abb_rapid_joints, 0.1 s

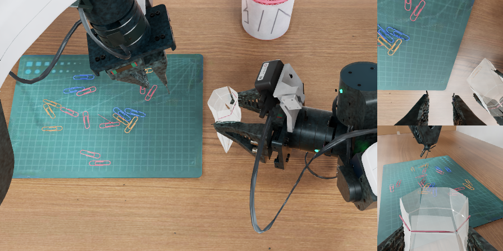R joints 13 123 40 63 -56 -15, 368 -15 69, 32 93 -19, 94 -33 -3, 48. L joints -18 118 103 -70 14 -31, 389 87 125, 0 -25 -97, 23 -94 24, 22. Camera -22 7 715, 50 5 -87, 4 -100 -3
T_ROB_R: MoveAbsJ [13.3,122.9,40.2,63.3,-56.0,-14.9], vmax, fine, tool0;
T_ROB_R: g_MoveTo 48.3;
T_ROB_L: MoveAbsJ [-18.0,118.3,103.2,-70.1,13.8,-30.5], vmax, fine, tool0;
T_ROB_L: g_MoveTo 21.8;

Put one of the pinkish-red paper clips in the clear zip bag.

T_ROB_R: g_MoveTo 42.8;
T_ROB_L: MoveAbsJ [-13.6,114.7,97.9,-68.4,11.8,-35.4], vmax, fine, tool0;
